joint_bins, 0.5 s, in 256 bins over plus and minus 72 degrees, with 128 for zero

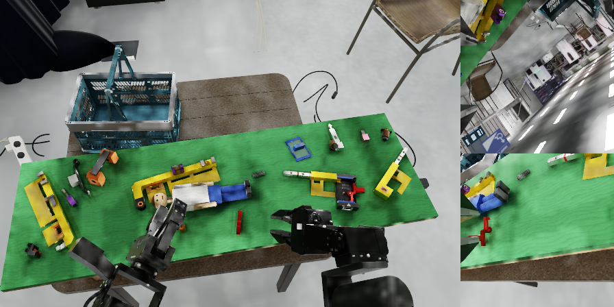R joints 5 -23 27 -131 -125 -45 -67, 407 -111 234, 51 39 -77, -86 23 -46, 23. L joints 5 41 -39 -115 81 -17 6, 459 102 284, 88 -47 -2, -26 -53 81, 63. Camera 143 37 937, 54 -9 -84, -17 -99 0

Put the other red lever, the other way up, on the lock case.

128 128 128 128 128 128 128 57 125 111 130 114 161 133 183 149
